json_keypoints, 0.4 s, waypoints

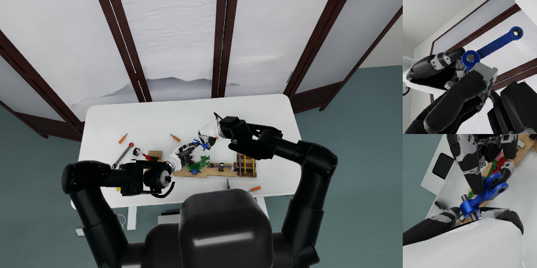R 412 -32 243, -35 22 -91, 85 49 -20, 26, tips -18 139 186, -14 181 189, -25 143 149, -46 148 144, -68 151 138. L 419 2 259, 65 -74 17, 51 25 -82, 22, tips 44 120 189, 45 183 194, 49 130 149, 69 135 140, 89 138 130. Camera -7 12 1143, 47 -3 -88, -7 -100 0
{"right": {"points": [454.1, -58.9, 352.5, 392.7, -43.6, 247.9, 431.9, -20.8, 238.5], "thumb": [-18.1, 139.3, 185.6], "index": [-13.5, 180.8, 188.7], "middle": [-25.0, 142.7, 149.4], "ring": [-46.4, 147.6, 143.6], "little": [-67.7, 150.8, 138.2]}, "left": {"points": [340.9, 90.4, 238.1, 429.8, 7.0, 241.5, 408.3, -3.7, 276.2], "thumb": [44.4, 120.1, 189.1], "index": [45.0, 182.6, 194.4], "middle": [49.4, 130.4, 148.5], "ring": [69.4, 134.5, 140.3], "little": [89.4, 138.0, 129.5]}}

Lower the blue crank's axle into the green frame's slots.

{"right": {"points": [454.1, -59.0, 352.5, 403.9, -37.2, 245.2, 420.8, -27.3, 241.2], "thumb": [-18.1, 139.0, 185.8], "index": [-13.5, 180.9, 188.7], "middle": [-25.0, 142.7, 149.3]}, "left": {"points": [342.1, 88.6, 237.7, 432.6, 6.2, 238.5, 408.1, -6.1, 278.4], "thumb": [44.4, 120.4, 189.1], "index": [45.1, 182.0, 194.4]}}
